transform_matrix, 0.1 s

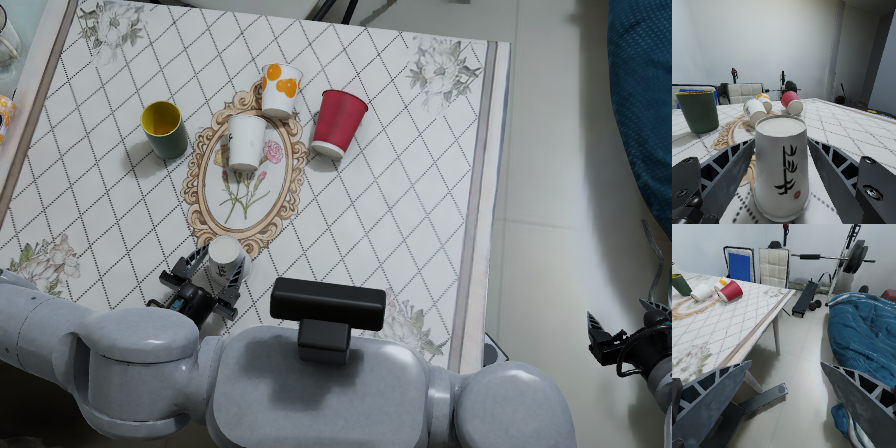R 240 -408 181, 74 28 -61, 36 -93 0, 82. L 290 210 59, 93 -34 -11, -34 -94 0, 60. Camera -161 -37 1388, 37 5 -93, 13 -99 0
right matrix: 0.571 0.360 0.737 0.240 0.221 -0.933 0.285 -0.408 0.790 0.000 -0.613 0.181; gripper: 0.082
left matrix: 0.099 -0.343 0.934 0.290 -0.040 -0.939 -0.341 0.210 0.994 -0.003 -0.107 0.059; gripper: 0.060

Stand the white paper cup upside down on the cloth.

left matrix: 0.101 -0.345 0.933 0.290 -0.035 -0.939 -0.343 0.209 0.994 0.002 -0.106 0.054; gripper: 0.055
